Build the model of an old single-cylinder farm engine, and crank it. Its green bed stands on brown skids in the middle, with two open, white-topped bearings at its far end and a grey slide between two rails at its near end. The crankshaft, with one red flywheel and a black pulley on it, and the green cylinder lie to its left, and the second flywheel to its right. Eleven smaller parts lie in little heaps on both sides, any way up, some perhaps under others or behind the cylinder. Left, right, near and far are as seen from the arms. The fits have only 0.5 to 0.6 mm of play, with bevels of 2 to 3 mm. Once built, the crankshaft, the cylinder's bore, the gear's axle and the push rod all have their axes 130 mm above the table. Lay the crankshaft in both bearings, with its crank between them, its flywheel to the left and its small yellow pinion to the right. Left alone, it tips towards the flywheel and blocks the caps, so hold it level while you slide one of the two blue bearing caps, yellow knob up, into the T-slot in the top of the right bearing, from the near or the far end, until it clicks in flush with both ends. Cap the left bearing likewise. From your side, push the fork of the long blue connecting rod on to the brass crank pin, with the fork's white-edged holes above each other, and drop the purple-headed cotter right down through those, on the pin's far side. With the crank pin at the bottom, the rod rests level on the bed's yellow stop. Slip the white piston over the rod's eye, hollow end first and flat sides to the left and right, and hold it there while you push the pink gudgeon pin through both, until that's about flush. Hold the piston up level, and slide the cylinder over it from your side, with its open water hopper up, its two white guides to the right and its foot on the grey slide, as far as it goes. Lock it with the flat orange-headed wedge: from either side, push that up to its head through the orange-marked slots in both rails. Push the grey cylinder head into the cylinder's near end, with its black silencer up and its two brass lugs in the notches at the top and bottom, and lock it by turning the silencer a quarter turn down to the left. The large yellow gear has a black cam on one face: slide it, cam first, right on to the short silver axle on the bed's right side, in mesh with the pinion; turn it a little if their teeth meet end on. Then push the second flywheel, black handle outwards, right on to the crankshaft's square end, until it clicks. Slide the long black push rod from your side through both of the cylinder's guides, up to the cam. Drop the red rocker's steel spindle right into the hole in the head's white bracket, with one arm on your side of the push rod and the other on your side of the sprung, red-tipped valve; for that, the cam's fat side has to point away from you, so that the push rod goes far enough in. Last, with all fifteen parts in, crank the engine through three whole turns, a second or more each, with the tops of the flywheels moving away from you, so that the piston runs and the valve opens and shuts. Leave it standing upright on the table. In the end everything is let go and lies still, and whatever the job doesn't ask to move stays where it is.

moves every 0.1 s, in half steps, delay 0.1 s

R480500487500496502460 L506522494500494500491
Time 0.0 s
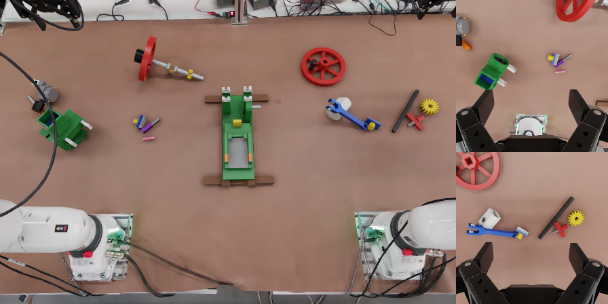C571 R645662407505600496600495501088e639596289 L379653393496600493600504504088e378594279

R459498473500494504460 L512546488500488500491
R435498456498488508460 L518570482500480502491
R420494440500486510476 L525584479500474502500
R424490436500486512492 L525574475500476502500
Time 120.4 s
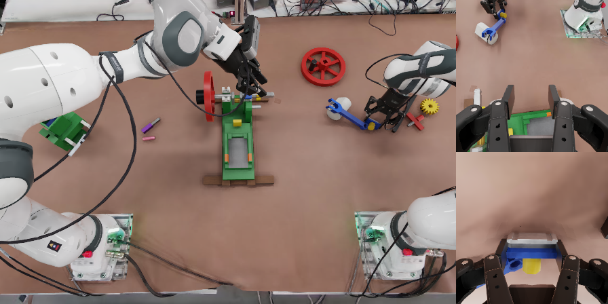C571 R639759368479592468585501447057e645607310 L521673357564573478489481402043e397598286

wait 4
R500488498
R500478498
R500462498
R500448500
R496428500500502500490
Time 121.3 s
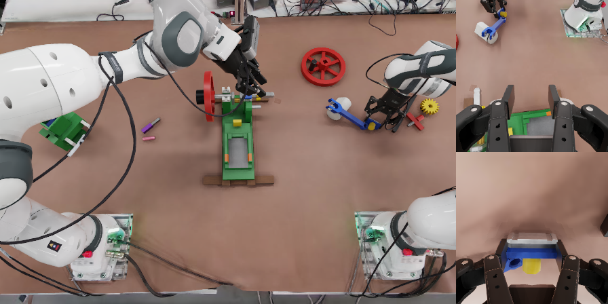C571 R639757368479592468585501448057e645606309 L521673357564573478489481402043e397598286

R492414498498504500490
R470404489496512504490
R448398481494518506490
R421396470490524508490
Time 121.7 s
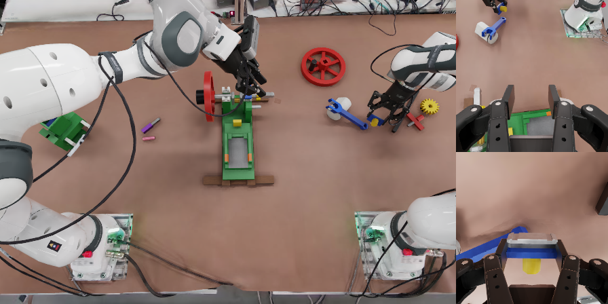C571 R635746367475591467584504446057e643602302 L521673357564573478489481402043e397598286

R403396463488528508490
R393402461484534510490
R389406461482538512490
R391414463480540513490
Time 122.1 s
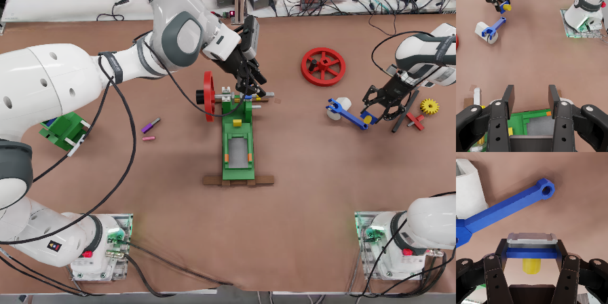C571 R619732362462586465575506434057e641598292 L521673357564573478489481402043e397598286

R395418465480542513490
R395420469480544513490
R395420469478544513490
R391420471478542515490
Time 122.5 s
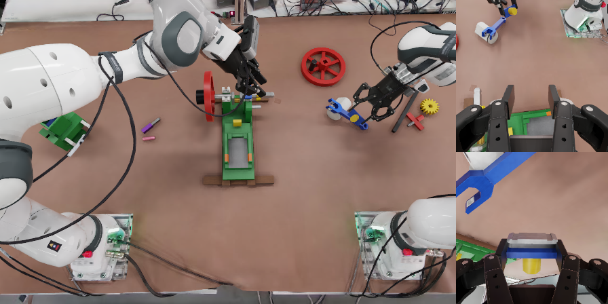C571 R602721357446578467559507420057e638595285 L521673357564573478489481402043e397598286

R391418473478542515490
R387418475478540515490
R385416477478540513490
R383414479478542515490
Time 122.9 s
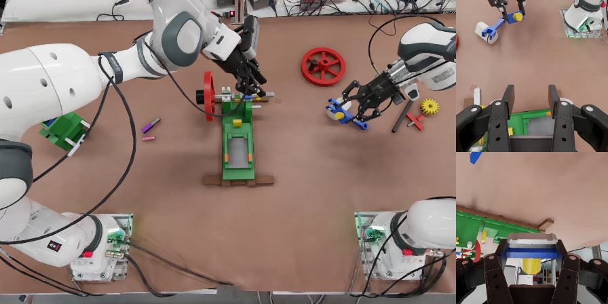C571 R585711354432567472541504409057e636593277 L521673357564573478489481402043e397598286

R382414481476542515490
R394420485478540515490
R406428491480538513490
R426444496482532510490
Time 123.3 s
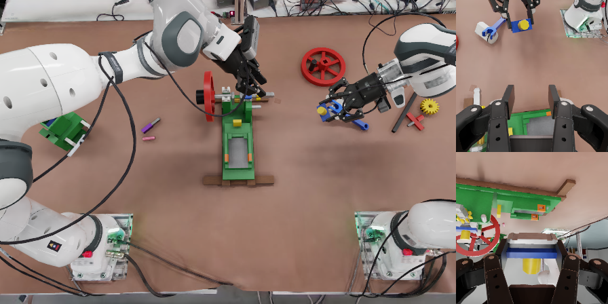C571 R567700352420556480523498403057e635592269 L521673357564573478489481402043e397598286

R428448500482530508490
R424448504482530510490
R430452504484528508490
R424452502484526508490
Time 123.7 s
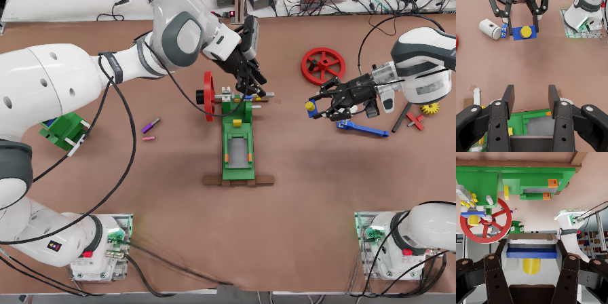C571 R557694353414549488509492401057e634592264 L521673357564573478489481402043e397598286

R420448502484526508490
R418448502486524508490
R412448500486522508490
R414452500486518508490
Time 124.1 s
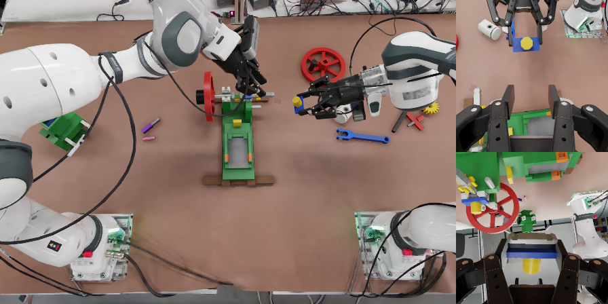C571 R545689353410544496498487401057e633592262 L521673357564573478489481402043e397598286

R420454500488516506490
R442460504490510504490
R448462509492508502490
R450462513492506502490
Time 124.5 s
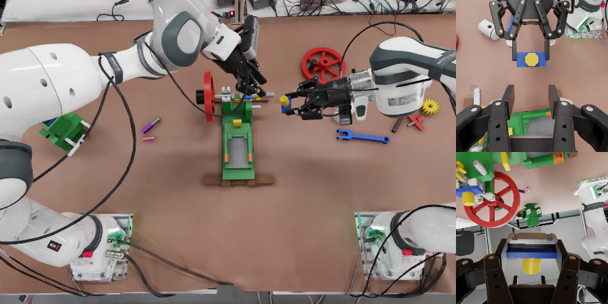C571 R536687352409542500493484402057e632592260 L521673357564573478489481402043e397598286

R450464515494506502490
R448468513494504502490
R456472511492504502490
R458476511492502502490
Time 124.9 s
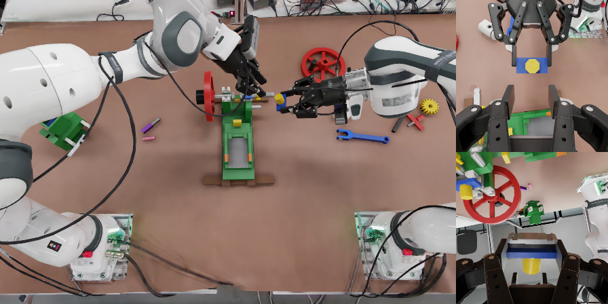C571 R533685353409542501491485402057e632592260 L521673357564573478489481402043e397598286

R460478513492502502490
R458478515492502504490
R456480517492502504490
R454482517492502502490
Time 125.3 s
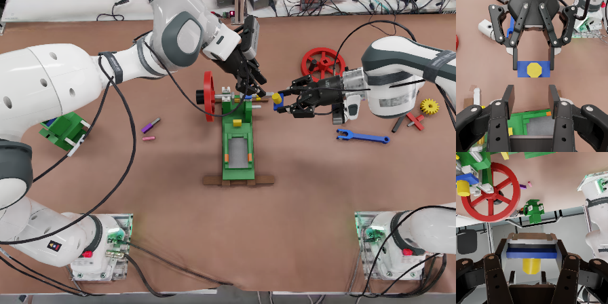C571 R531684353409542502491485402057e631592260 L521673357564573478489481402043e397598286

R458484517492502502490
R462486517492502502490
R468486515492502502490
R470486515492502502490
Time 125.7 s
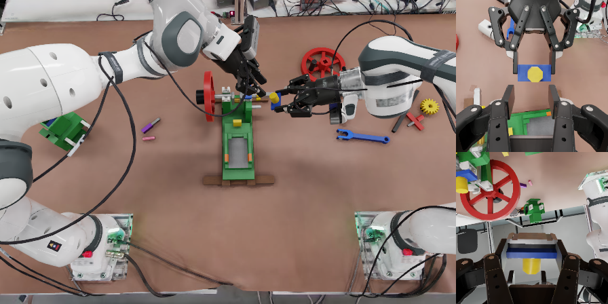C571 R529683353409542502491485402057e631592260 L521673357564573478489481402043e397598286

R470486515492500502490
R470486515492500502490
R470486515492500502490
R472486513492500502490
R472488513492500502490
R476490513492500502490
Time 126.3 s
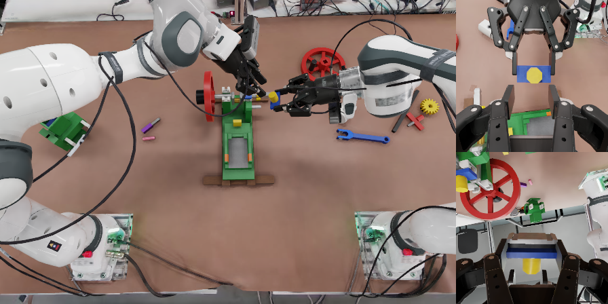C571 R528683353409542502491484402057e631592261 L521673357564573478489481402043e397598286

R480492511494500502490
R482492510494500502490
R484492510
R484490510
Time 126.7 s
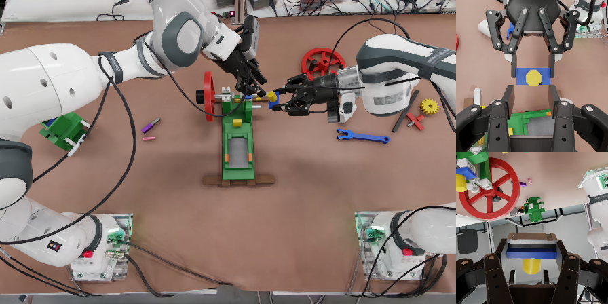C571 R528683353409542501491483402057e631592262 L521673357564573478489481402043e397598286

R484490510
R484490510
R484490510
R484490510
R486492508
R490496506
R496500504
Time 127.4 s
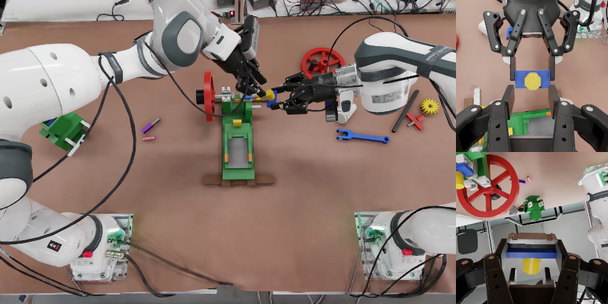C571 R526682354409541501491482402057e631592263 L521673357564573478489481402043e397598286

hold
hold
hold
hold
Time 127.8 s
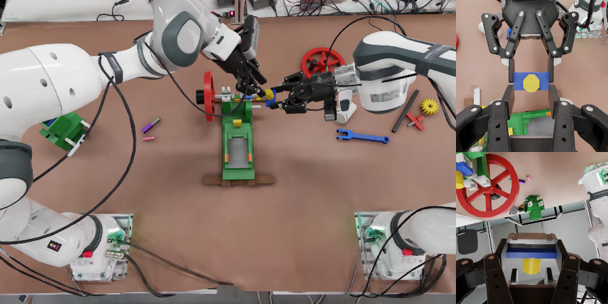C571 R526682355409541501491481402057e631593264 L521673357564573478489481402043e397598286

hold
hold
L506504498496498492500
L508506494494498484500
L510512494496498486500
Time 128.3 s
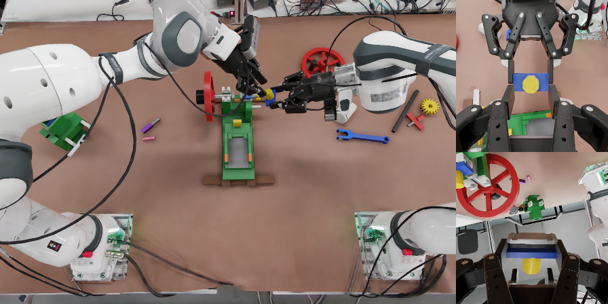C571 R526682355409541501491481402057e631592264 L522673357567571478489480403043e397598286

L508518494500500492500
L510516496
L514512496
L514508498
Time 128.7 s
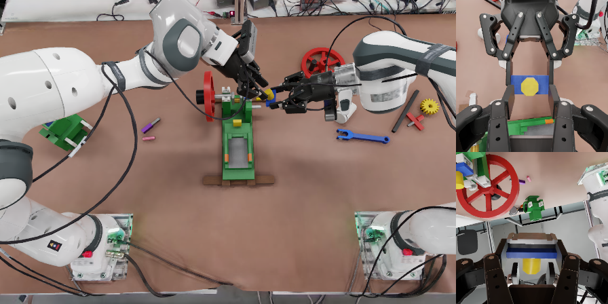C571 R526682355409541501491481402057e631592264 L523675356569569478490480403043e397598286

L516510498
L518514498
L516512500
L514510500
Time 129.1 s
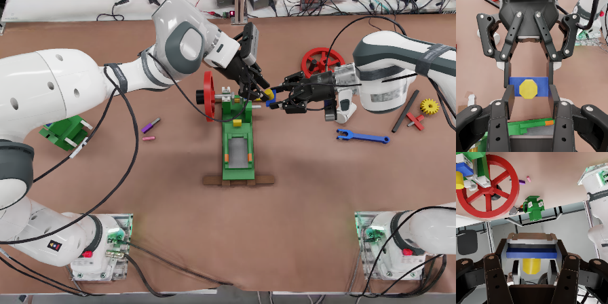C571 R526682355409541501491481402057e631592264 L524677355569569478490480403043e398599286

L510506502
L510502502
L510502502
L510500502
L510500502
L510500502
L510502502
L510500502
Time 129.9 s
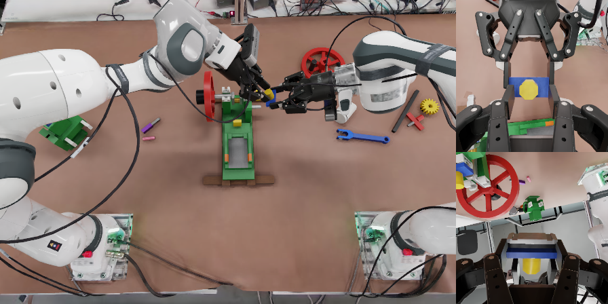C571 R526682355409541501491481402057e631592264 L524677355569569478490480403043e398599286

L510502502
L510500502
L510500502
L510500502
L510500502
L510500502
L508500502
L508500502
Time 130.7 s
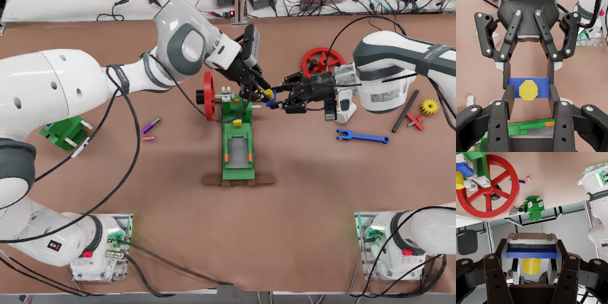C571 R526682355409541501491481402057e631592264 L525677355569569478489480403043e398599287

L506498504
L504496504
L504496506500500498460
L504496506500500498460
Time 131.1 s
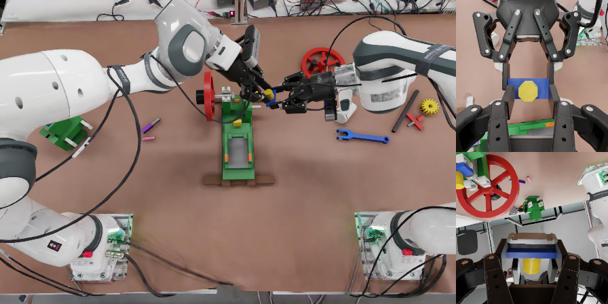C571 R526682355409541501491481402057e631592264 L525678355569569478489480403042e398599287

L504496504500500500460
L504496500498502500476
L504496498498502500478
L504496498498502500478
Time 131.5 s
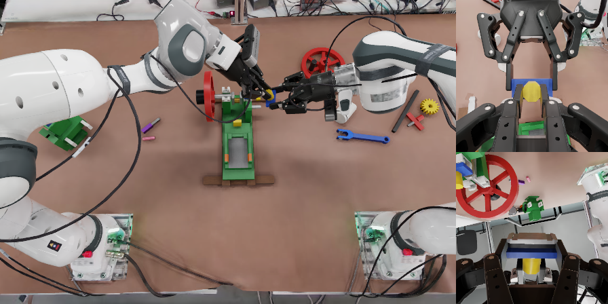C571 R526682354409541500491481402057e631592264 L525678356570568479489481402022e398599287

L504496498498502500478
L504496498
L504496498
L504496498
L504496498
L502496496
L502496496
L502496496
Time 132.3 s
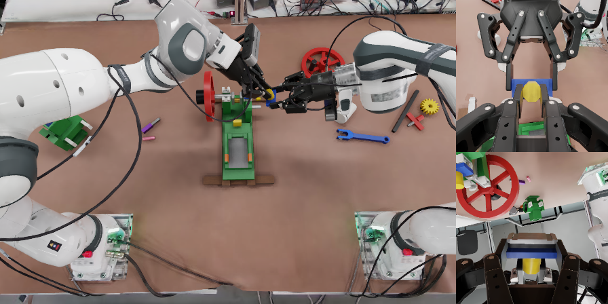C571 R526682355409541501491481402057e631592264 L525677356570568478489480403022e398599287

L502498496
L502498496
L502498496
L500498494
L500498494
L500498494
L500498494
L500498494
L500498494
L500498494
L500498496
L502498496
R500502500500500500518 L502498496
R500500500500500500518
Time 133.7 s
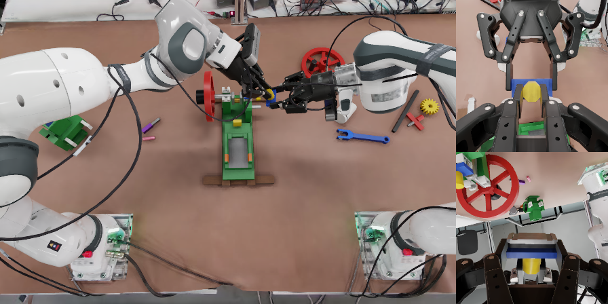C571 R526682354409541501491481402059e631592264 L525677356570568478489480403022e399599287

R500500502500500500518
R500500502500500500514
L496502510
L492504514
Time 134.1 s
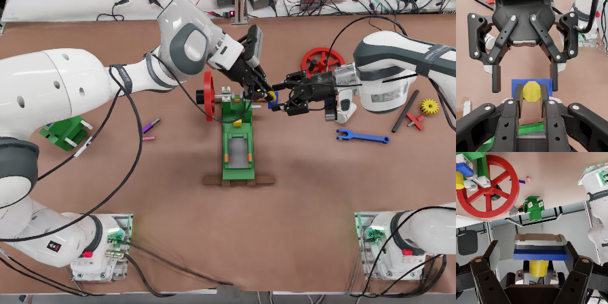C571 R526682354409541501491481402075e631592264 L526677354570568476487480403022e399599287

L492504514
L492504514
L492504514
L492504512
L494502510
L496502506
